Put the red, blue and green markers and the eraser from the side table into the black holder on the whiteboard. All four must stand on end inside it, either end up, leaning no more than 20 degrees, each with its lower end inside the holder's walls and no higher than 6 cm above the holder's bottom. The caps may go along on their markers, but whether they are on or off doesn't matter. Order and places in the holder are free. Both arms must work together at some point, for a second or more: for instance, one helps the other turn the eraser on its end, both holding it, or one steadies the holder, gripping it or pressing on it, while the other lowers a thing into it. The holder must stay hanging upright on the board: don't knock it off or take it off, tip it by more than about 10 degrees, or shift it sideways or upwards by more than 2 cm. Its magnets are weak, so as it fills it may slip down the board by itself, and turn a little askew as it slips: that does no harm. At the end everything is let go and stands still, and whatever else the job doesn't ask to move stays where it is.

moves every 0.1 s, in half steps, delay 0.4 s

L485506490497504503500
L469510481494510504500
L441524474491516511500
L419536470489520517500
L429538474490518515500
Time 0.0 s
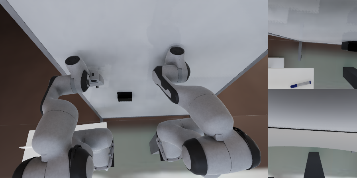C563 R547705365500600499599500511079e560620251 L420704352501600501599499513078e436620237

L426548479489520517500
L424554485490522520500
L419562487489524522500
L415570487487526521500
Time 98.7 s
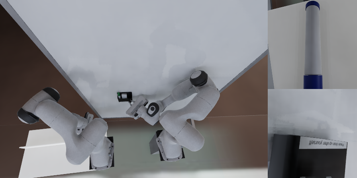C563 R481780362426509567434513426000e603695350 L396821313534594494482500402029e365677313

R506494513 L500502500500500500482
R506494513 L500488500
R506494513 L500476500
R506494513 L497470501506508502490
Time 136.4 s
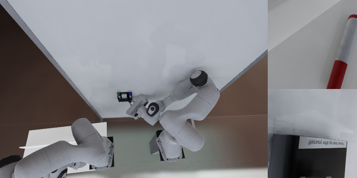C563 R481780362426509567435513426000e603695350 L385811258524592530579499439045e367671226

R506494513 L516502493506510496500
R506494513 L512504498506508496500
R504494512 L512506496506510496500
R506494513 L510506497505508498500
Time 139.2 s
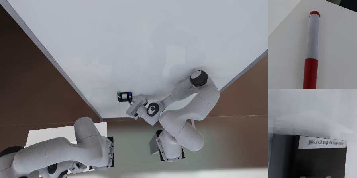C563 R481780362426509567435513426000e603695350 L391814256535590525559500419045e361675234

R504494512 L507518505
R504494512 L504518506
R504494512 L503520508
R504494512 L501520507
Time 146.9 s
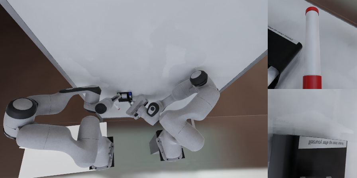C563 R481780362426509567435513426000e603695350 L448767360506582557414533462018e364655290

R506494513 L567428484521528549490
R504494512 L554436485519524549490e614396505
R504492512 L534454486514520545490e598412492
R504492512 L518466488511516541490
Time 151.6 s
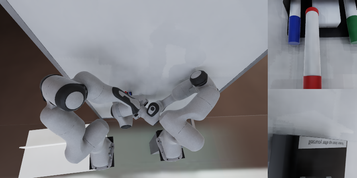C563 R481780362426509567435513425000e603695350 L476743364495528596400502494018e423622306

R504492512 L519542512505508498490e513542570
R504492512 L522554511503508497490
R504492512 L522560509501508496490
R504492512 L520560510501506496490
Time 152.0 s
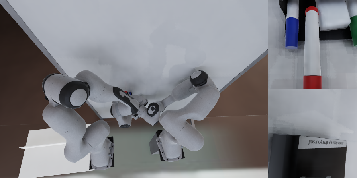C563 R481780362426509567435513425000e603695350 L475746365497527596400501497018e425624310

R504492512 L517556511e521554571
R504492512 L516542513e531536547
R504492512 L520534515
R504492512 L523524513503506497490
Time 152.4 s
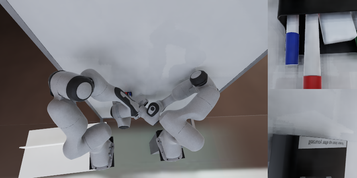C563 R481780362426509567435513425000e603695350 L476752365501526597400501500018e426629317

R504492512 L519522512505504498490e537518521
R504492512 L514524512503504497490e537520521
R504492512 L515522510503504497490
R504492512 L515522510503504497490
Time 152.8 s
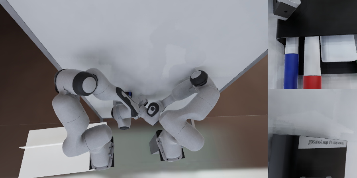C563 R481780362426509567435513425000e603695350 L476758365500527596400501500018e428634324

R504492512 L516522509
R504492512 L514522508e536518517
R504492512 L516520509e535514514
R506492513 L516514509503504497490
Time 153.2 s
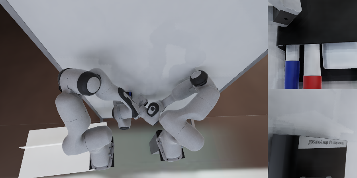C563 R481780362426509567435513425000e603695350 L476760365501527596400501501018e432635325

R506492513 L517510507
R504492512 L514508508
R504492512 L512506507
R504492512 L512506507
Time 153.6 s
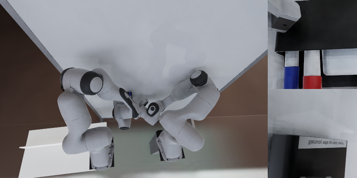C563 R481780362426509567435513425000e603695350 L476762365501527596400501501018e434635326

R504492512 L509504506503502499514
R504492512 L504502506502502501511
R504492512 L500502504502500501511
R504492512
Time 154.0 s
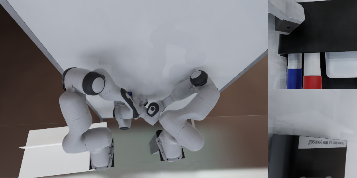C563 R481780362426509567435513425000e603695350 L477762366502527596400502502018e436636326

R504492512
R504492512
R504492512
R504492512
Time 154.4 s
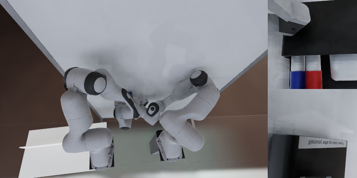C563 R481780362426509567435513425000e603695350 L478763366502526597400502502029e437637327

R504492512
R504492512
R504492512
R504492512
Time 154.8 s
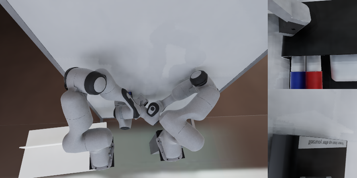C563 R481780362426509567435513425000e603695350 L478763366502525597400502502029e437637327

R504492512
R504492512
R504492512
R505492509 L497494486
R504492506 L497488471497500501500
R506492502 L492478456487498499500
R504492500 L486466445477496499500e512420399
R506492496 L476454447464494498500e516388343
R506492491 L467436459459494501500
R509490482 L461428469461494500500
R512488475 L455428473465492501500
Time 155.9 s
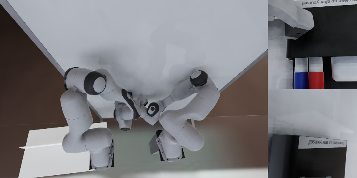C563 R481780362426509567435513425000e603695350 L479764362502531595400503501029e437633323

R523480470 L455438473472490500500
R534472468 L463452474478490500500
R536474469 L473468476487490499500
R542472471 L482480480493492497500
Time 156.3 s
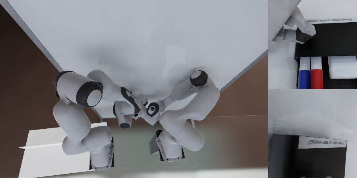C563 R481780362426509567435513426000e603695350 L478758359502553585400503500029e438622305

R543472474 L486490481497492497500
R540472475 L488496482497492497500
R536472474 L489496485499492497500
R529476475 L489496485499492497500
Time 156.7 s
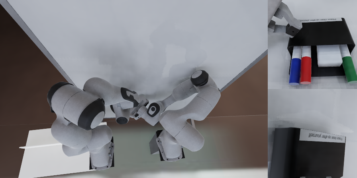C563 R483778360426509567434513426000e604692349 L475753357501561579400502499029e442616289

R528478474 L493494486499494497500
R527478476 L495492491
R529476475 L497492497
R527478476 L498494499
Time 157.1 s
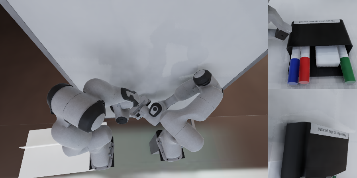C563 R486776360427510567434514426000e606689348 L474753356500562579400503497029e443616287

R522480477
R518484477
R516486476
R513488477 L502504501
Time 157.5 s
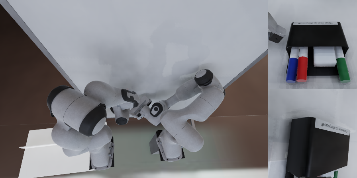C563 R488775360427509568434514426000e607687347 L473752355499562579400503496029e444615284

R513488477 L502504501
R514490482 L502504501
R512494487 L502504501
R507496494 L502504501
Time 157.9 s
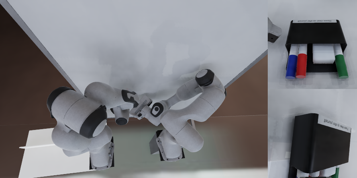C563 R489774359427509567434514426000e608685346 L473752355499561579400503496029e445615283

L502504501
L502504501
R497500503 L502504501
R497502503 L502504501
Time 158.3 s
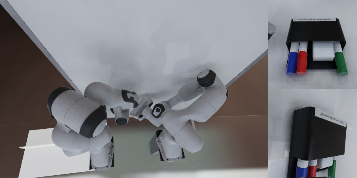C563 R491773357426508567434513426000e610685344 L473752355499561579400503496029e445615283

R497502503 L502504501
R497502503
R497502503
R497502503
R497502501 L500498504
R496502500 L500498504
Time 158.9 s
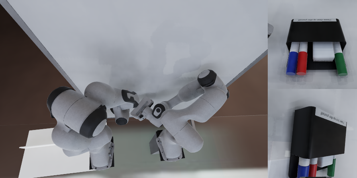C563 R491773357426508567434513426000e610684344 L473752355499562579400503496029e445615283

R496502500 L500498504
R497502501 L502498505
L503498503
hold
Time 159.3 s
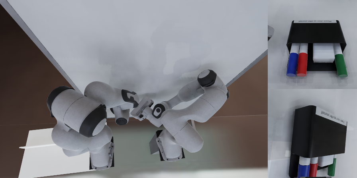C563 R491773357426508567434513426000e610684344 L473752355499562578400504495029e444615284

hold
hold
hold
hold
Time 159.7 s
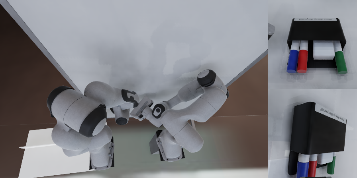C563 R490773357426508567434513426000e610684344 L473752355499562579400504495029e444615284

hold
hold
hold
hold
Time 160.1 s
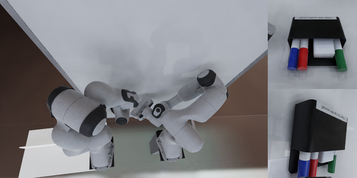C563 R490773357426508567434513426000e609684344 L473752355499562579400504495029e444615284

hold
hold
hold
hold
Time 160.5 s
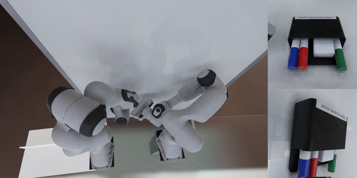C563 R490773357426508567434513426000e609684344 L473752355499562578400504495029e444615284

hold
hold
hold
hold
